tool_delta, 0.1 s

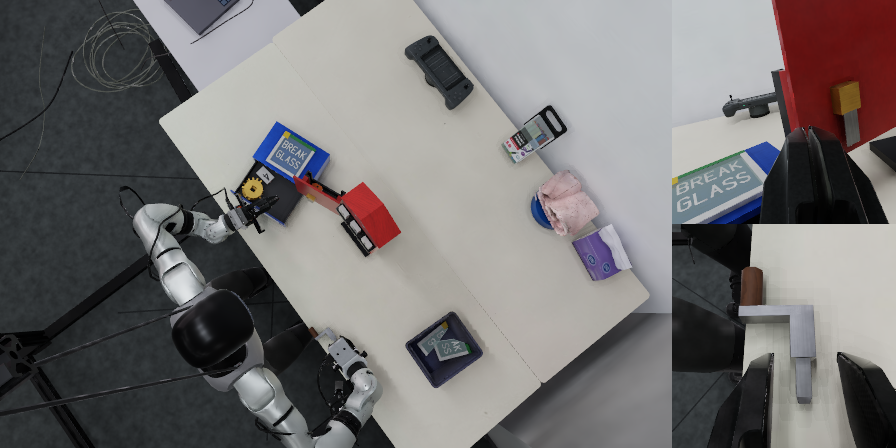R 4 1463 -88, -44 70 55, 79 1 61, 29. L -151 1363 264, 88 -22 41, 45 19 -87, 0. Camera 1504, 0 99 15, 100 0 0

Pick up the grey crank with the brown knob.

R499500505500500500501 L500500500500500500500
